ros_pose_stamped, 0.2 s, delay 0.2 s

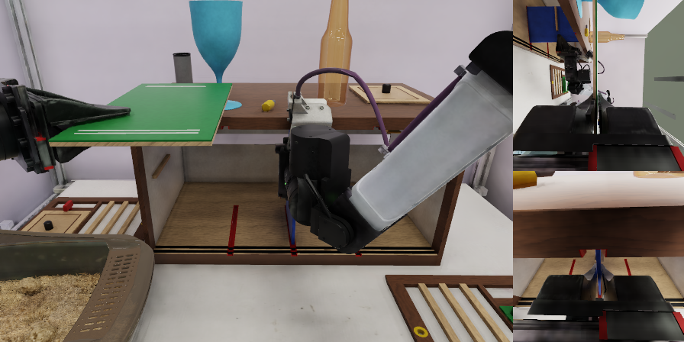R 439 -52 170, 100 2 0, 2 -100 0, 6. L 211 163 330, 72 -70 1, -1 1 100, 6. Camera -145 6 425, 92 2 -40, 2 -100 0
right_pose: {position: {x: 0.4392, y: -0.0524, z: 0.1700}, orientation: {x: -0.706, y: -0.008, z: -0.708, w: 0.007}}
right_gripper: {position: 0.0059}
left_pose: {position: {x: 0.2108, y: 0.1629, z: 0.3297}, orientation: {x: 0.648, y: 0.271, z: 0.277, w: 0.655}}
left_gripper: {position: 0.0060}

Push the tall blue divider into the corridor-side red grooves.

right_pose: {position: {x: 0.4084, y: -0.0572, z: 0.1711}, orientation: {x: -0.706, y: 0.002, z: -0.708, w: 0.002}}
right_gripper: {position: 0.0000}
left_pose: {position: {x: 0.2110, y: 0.1629, z: 0.3297}, orientation: {x: 0.648, y: 0.272, z: 0.277, w: 0.655}}
left_gripper: {position: 0.0000}
